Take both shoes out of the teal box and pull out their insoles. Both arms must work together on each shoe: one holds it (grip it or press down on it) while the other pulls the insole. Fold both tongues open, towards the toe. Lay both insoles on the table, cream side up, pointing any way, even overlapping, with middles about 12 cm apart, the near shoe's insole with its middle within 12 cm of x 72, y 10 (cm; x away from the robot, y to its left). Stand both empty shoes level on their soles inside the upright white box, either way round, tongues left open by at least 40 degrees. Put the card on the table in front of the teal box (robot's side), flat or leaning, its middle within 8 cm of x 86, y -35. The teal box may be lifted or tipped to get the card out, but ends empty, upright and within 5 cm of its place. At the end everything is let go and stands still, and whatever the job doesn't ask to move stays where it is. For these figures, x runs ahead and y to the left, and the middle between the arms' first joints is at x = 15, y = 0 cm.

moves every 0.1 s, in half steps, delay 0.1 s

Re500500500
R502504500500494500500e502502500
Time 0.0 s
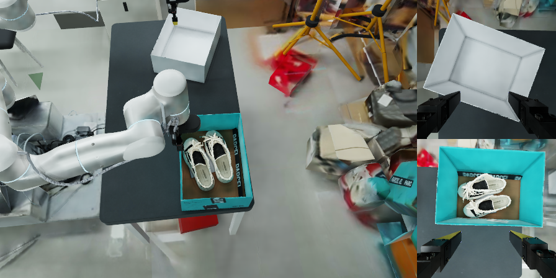C563 R473783395501600502510501400084e361712337 L459786570502600499509498400085e340712609

R504508500500488500500e504504502
R506512498500484500500e506506502
R508516498500478500500e508506502
R512520499500474500500e510508505
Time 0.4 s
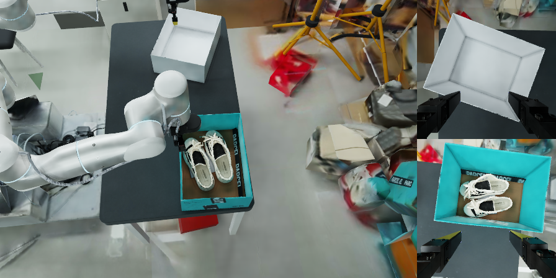C563 R474784394501600502520502402084e362712337 L459786570502600499509498400085e340712609

R512522499500472500500e512510505
R514526499500468500500e512512505
R514528499500464500500e512512507
R516530497500460500500e514514507
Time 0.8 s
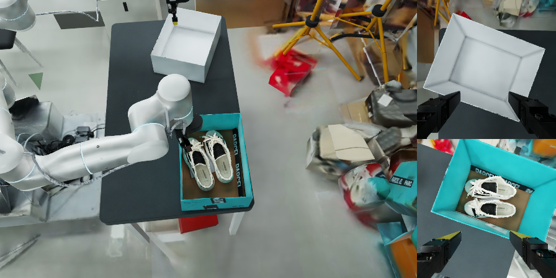C563 R477788394501600502543502410084e364714338 L459786570502600499509498400085e340712609

R516530497500458500500e514514507
R516532497500458500500e516514509
R516534497500456500500e516516509
R518536497500454500500e516516509
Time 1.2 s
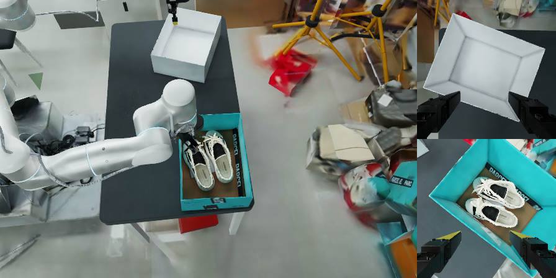C563 R480795393500600502573501432084e366717339 L459786570502600499509498400085e340712609

R518536499500454500500e515516511
R516534499498452500500e515516511
R516534499498452500500e515516511
R518534501500454500500e515514511
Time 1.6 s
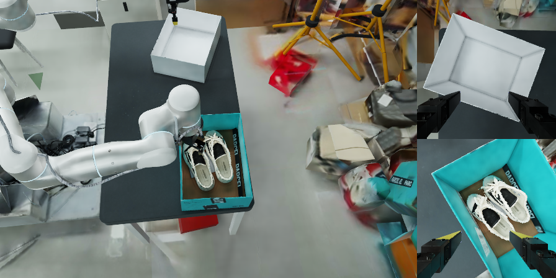C563 R483800393500600502591501459084e369720341 L459786570502600499509498400085e340712609

R516534499500456500500e515514511
R514534497498456500500e514514509
R514532497498458500500e514514509
R514528501498460500500e514512509
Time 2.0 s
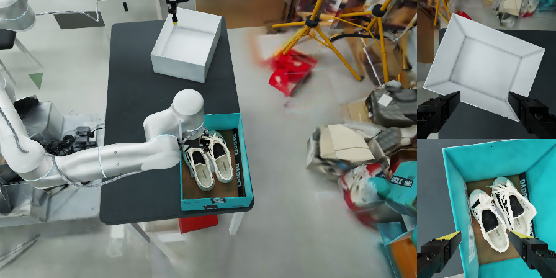C563 R486806393500600501600500493084e371722342 L459786570502600499509498400085e340712609

R512526501498462500500e512510509
R512524501500466500500e510510509
R510524499500470500500e510510507
R508522498498472500500e508508506
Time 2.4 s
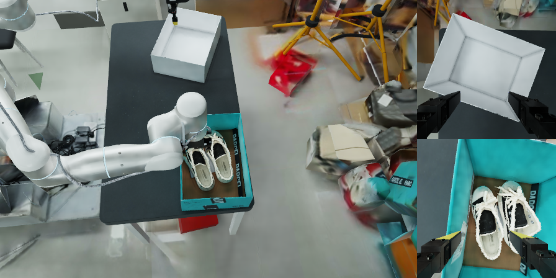C563 R489811393500600501598500521084e373724344 L459786570502600499509498400085e340712609

R508518500498476500500e508506506
R506514502500482500500e508506506
R504510500500488500500e504504504
R502506500500494500500e504504502
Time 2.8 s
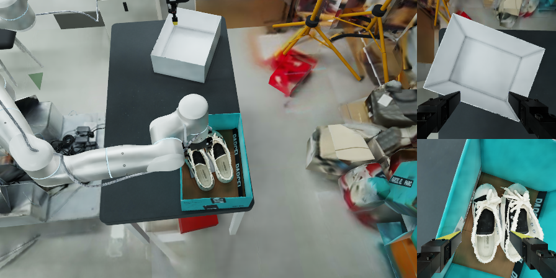C563 R490814393500600500593500537084e375726345 L459786570502600499509498400085e340712609

R502504502e502502502
hold
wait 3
R502506500
R502510500
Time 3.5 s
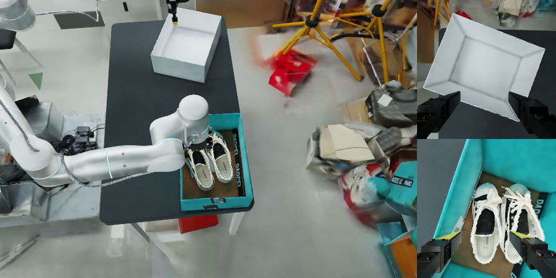C563 R490815393500600500592500538084e375726345 L459786570502600499509498400085e340712609

R502520500
R502528498
R502532498
R500532498
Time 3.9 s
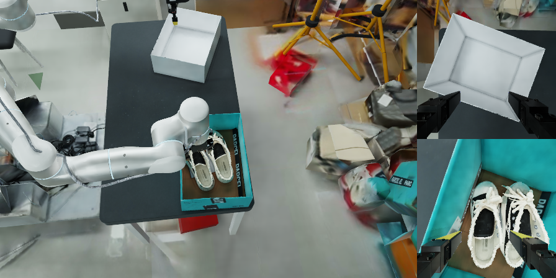C563 R491818393500600501592499538084e375728346 L459786570502600499509498400085e340712609

R500530500
R498528500
R500528498
R500528498
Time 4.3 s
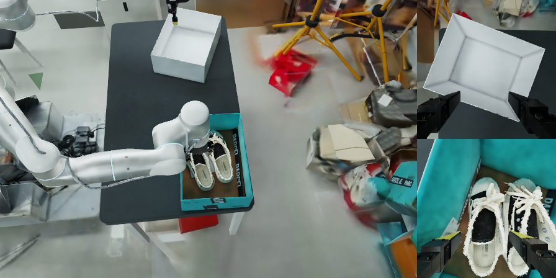C563 R491824393500600501592499538084e376731346 L459786570502600499509498400085e340712609

R498526498
R498522500
R500512500498500500460
R500506500498500500460
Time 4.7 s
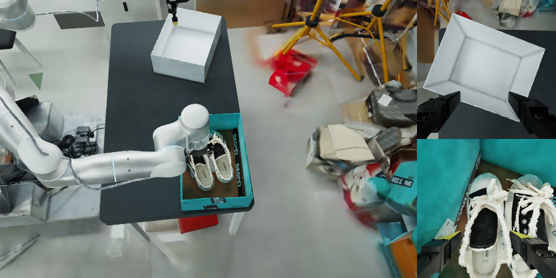C563 R491829393500600500592500538071e376733346 L459786570502600499509498400085e340712609

R500500500500500500460
R500500500500500500460
R500500500500500500460
R500500500500500500460
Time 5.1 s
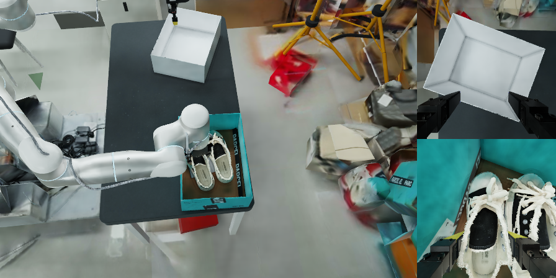C563 R491829393500600500592500538067e376733346 L459786570502600499509498400085e340712609

R500484500
R500466500
R502434500
R502410502
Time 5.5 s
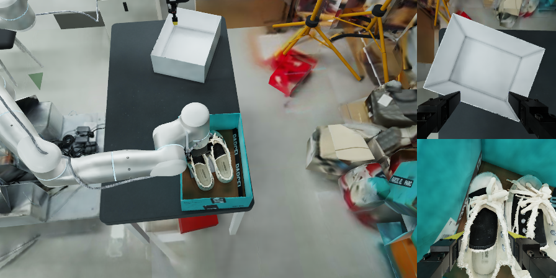C563 R491825392500600500592501538067e376731346 L459786570502600499509498400085e340712609

R506394502
R506388504
R506384502
R506380502
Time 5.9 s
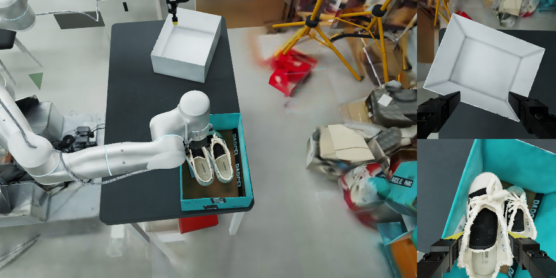C563 R490806392499600500592501538067e375721346 L459786570502600499509498400085e340712609

R502382508
R497386516500502498490
R482398535500506498490
R473408551500508498490
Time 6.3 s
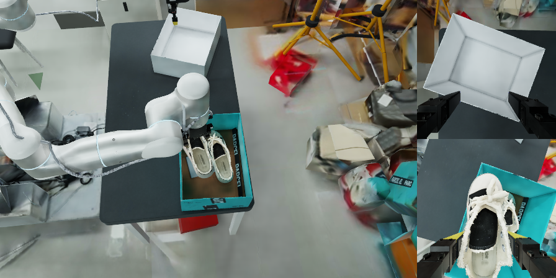C563 R489785394499600500593501536067e374711347 L459786570502600499509498400085e340712609

R458422568500508498490
R452430580500510498490
R446434585500510498490
R446436583500510498490
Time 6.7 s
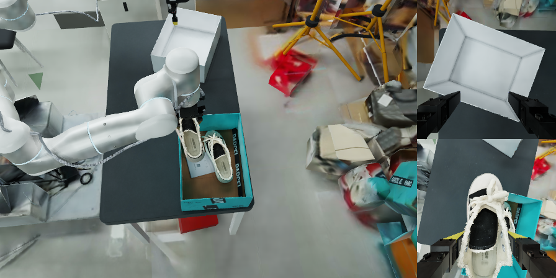C563 R481771407499600500596501527067e372704347 L459786570502600499509498400085e340712609

R446436583500510498490
R446434583500510498490
R446434583500510498490
R446434581500510498490
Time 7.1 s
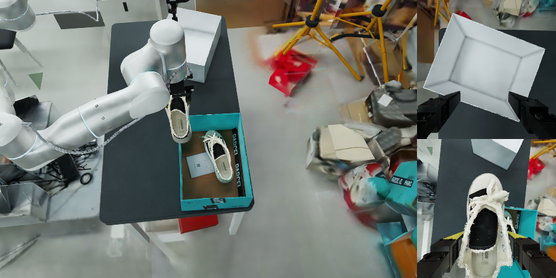C563 R470760423499600500599501517067e371698349 L459786570502600499509498400085e340712609

R452442574500508498490
R459448566500508498490
R476468537
R491484516
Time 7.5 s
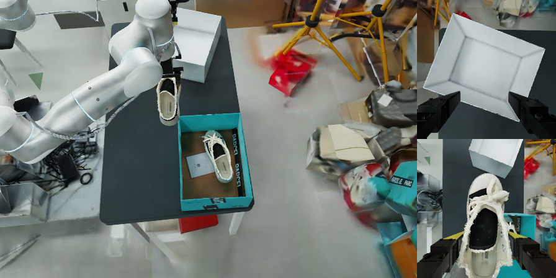C563 R462750436500600500600500509067e371693352 L459786570502600499509498400085e340712609

R498496502
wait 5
R502512506e504502502
R503550526498506500490e516512509
R499604554496514500490e533524520
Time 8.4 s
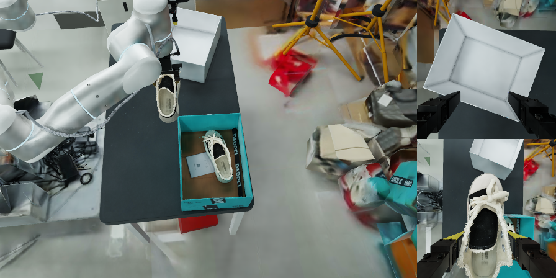C563 R462750438501600500600499508067e372693353 L459786570502600499509498400085e340712609

R482658583496514504490e547538530
R459692602496514504490e556546539
R436710611496516504490e560550545
R410710614496512504490e559550551
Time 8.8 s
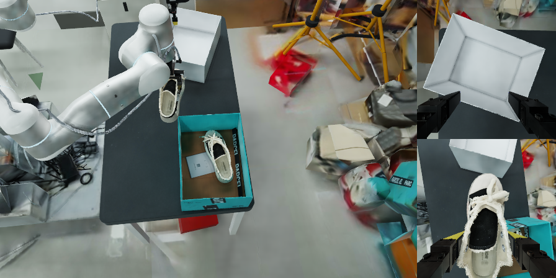C563 R460778455503600499600497492067e380699358 L459786570502600499509498400085e340712609

R390700609498510506490e555548555
R379678598500508506490e549544553
R384648576500506506490e540538546
R399610555500502504490e530528538
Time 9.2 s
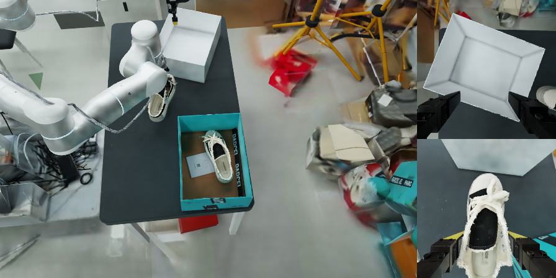C563 R442813476502600500598498481067e390708367 L459786570502600499509498400085e340712609

R434566531e517516523
R467530512e507508510
R492508504
hold
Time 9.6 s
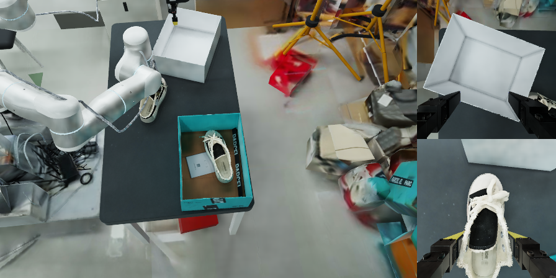C563 R431825481500600499598499480067e393711372 L459786570502600499509498400085e340712609

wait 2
R500504502502500500490
R500508502
R500516500
R500522500
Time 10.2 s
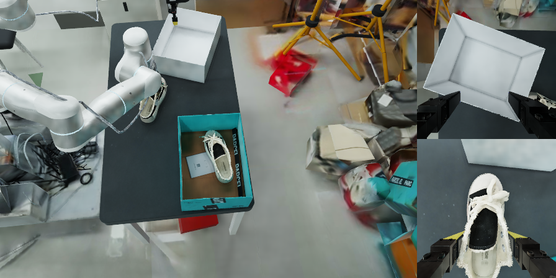C563 R431826482501600500598499480067e393711372 L459786570502600499509498400085e340712609

R500524502500500502490
R500522500
R500514500
R500508500
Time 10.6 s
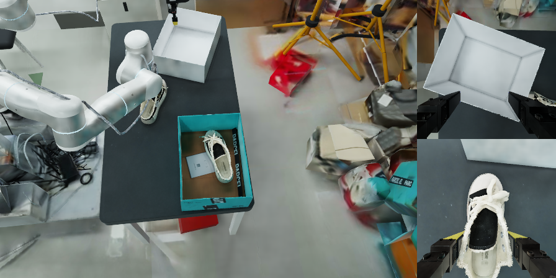C563 R431829482500600500598500480067e394712373 L459786570502600499509498400085e340712609

R500504502502500500518
R500504502500500500518
R498504498500500500515
hold
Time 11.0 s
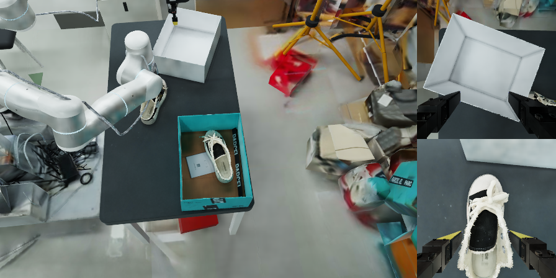C563 R431830482500600501598500480084e394713373 L459786570502600499509498400085e340712609

hold
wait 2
R500482498
R500462500
R498434492504500498500
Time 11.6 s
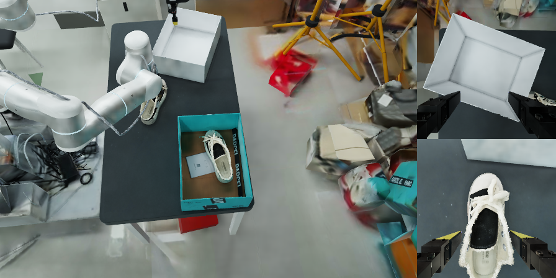C563 R431828481500600501598500480084e393712371 L459786570502600499509498400085e340712609

R497418480510500499500
R491422449518500497500
R488432425524502495500
R482450419524504495460
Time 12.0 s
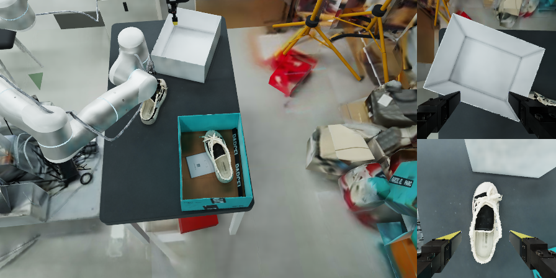C563 R430812474502599512598500481084e382711357 L459786570502600499509498400085e340712609

R480462425520504497460
R482480457510502499460
R491494484504502500460
R496500502502498500467
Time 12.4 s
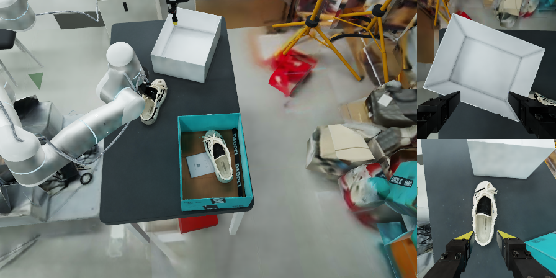C563 R428808464504598521598500479030e369713343 L459786570502600499509498400085e340712609

R498500502500498500484
hold
hold
hold
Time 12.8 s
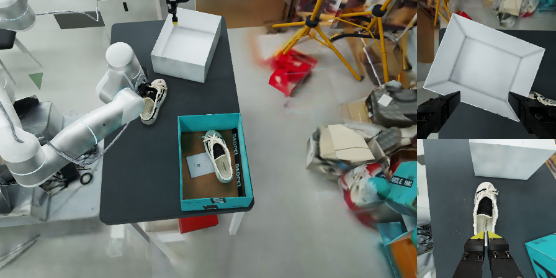C563 R427808465504598521598500480002e368714342 L459786570502600499509498400085e340712609

R502500492502500500500e490504491
R506502468510500501500e464520468
R509508436518500499500e425540440
R507522404526502499500e388562420
R493536394530504498500e362578417
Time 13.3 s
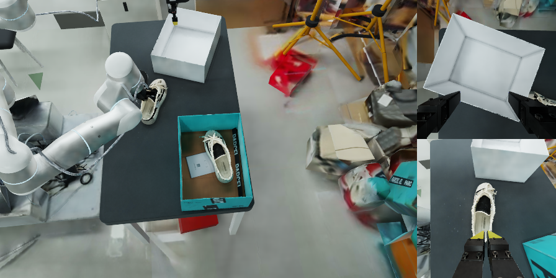C563 R429807458505595531599500484002e359719335 L459786570502600499509498400085e340712609

R480552389532506498500e346590426
R461560402532506498500e343592444
R454562420528510499500e356584465
R453556442522508499500e383566480
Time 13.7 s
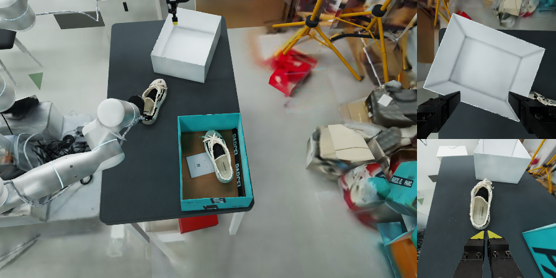C563 R425817437511584553598499482002e331736322 L459786570502600499509498400085e340712609

R466538466514506501500e424542492
R481520487506504502500e466518498
R496504500
hold
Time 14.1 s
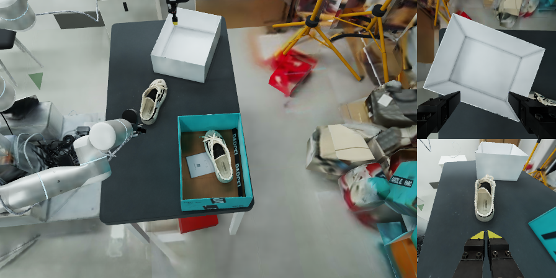C563 R421822433512581557598500480002e318743320 L459786570502600499509498400085e340712609

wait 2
L501504474502502500500e514498493
L505518406510508505500e549492474
L500538314520516507500e599486445
L480558229530526508500e641484411
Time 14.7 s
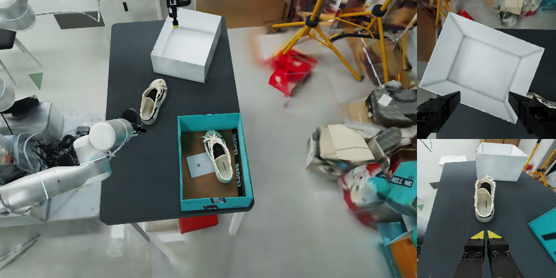C563 R421821433512581557598500480002e319743320 L460788561500600503510503401085e345711606

L478542303520524505500e597492435
L455552291520528503500e602496417
L425574274528522499500e618498388
L430560308520526503500e593500409
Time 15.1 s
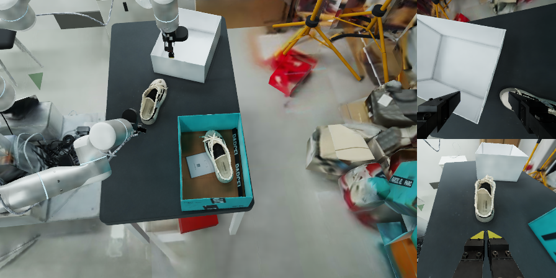C563 R421821433512581557598500480002e319743320 L455798521499598520500520402085e365709592

L407564315518530501500e587508400
L400570337520520493500e582512392
L375576325518528497500e582516382
L402550383512522499500e552514417
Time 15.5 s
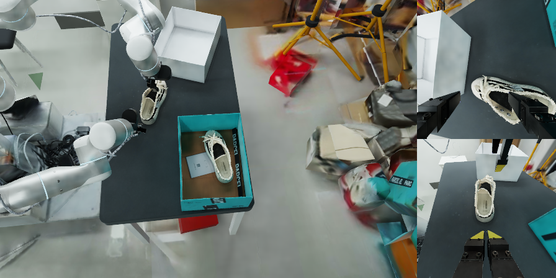C563 R421821433512581557598500480002e319743320 L434814481506594535484535408085e383711571

L458522454506512500500e522506463
L491504488
hold
hold
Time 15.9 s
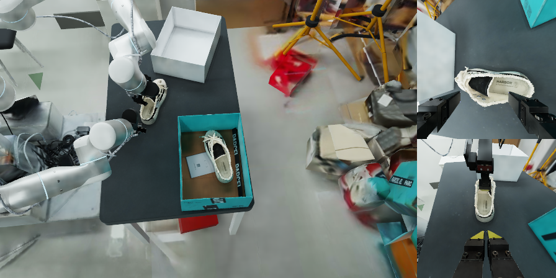C563 R421821433512581557598500480002e319743320 L429816475508593537479537410085e388712563

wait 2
L502506504500498500488
L502512506500498500488
L499522510500498500471
L499530514500498500477
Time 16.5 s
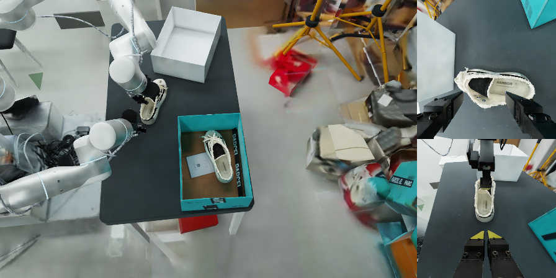C563 R421821433512581557598500480002e319743320 L429817475508593536480537409069e388712563

L497524514500500500487
L499524514502500500493
L499526512500500500494
L499532512
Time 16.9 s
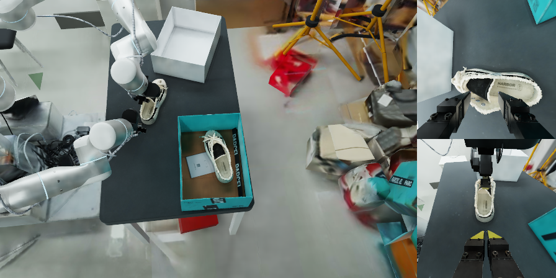C563 R421821433512581557598500480002e319743320 L429822477508593536480537409046e388712564

L499534514
L501532514
L501530514
L503520520
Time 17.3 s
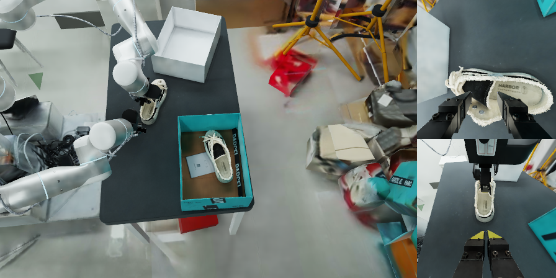C563 R421821433512581557598500480002e319743320 L430827479508593536480536409046e388712564

L503510526
L504496530
L504488530
L505482528496502500492
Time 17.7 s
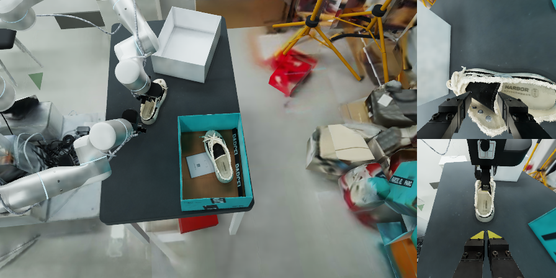C563 R421821433512581557598500480002e319743320 L430828484508593536480537409046e386712567

L506478530490504501492
L506476532482504503488
L504478536478506505492
L502482538476510507487
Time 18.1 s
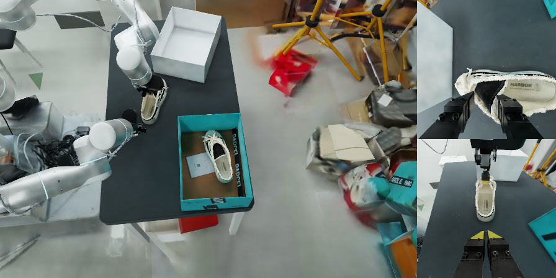C563 R421821433512581557598500480002e319743320 L432824488508596527475528407034e380711576

L502484538472512509491
L500486536473512511487
L500490536478510509491
L501496520486504505481
